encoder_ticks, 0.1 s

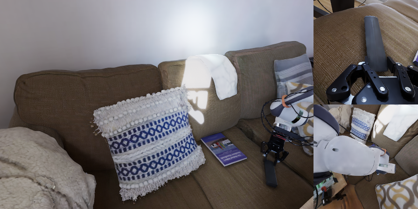R joints -55 93 18 -64 -4 101 11, 349 -192 31, -39 75 -53, 85 52 12, 48. Camera 73 728 863, 69 -44 -57, -51 -86 6
1425,3107,2257,1315,2000,3195,2171,48

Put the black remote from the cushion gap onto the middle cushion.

1444,3134,2245,1354,2011,3193,2161,8
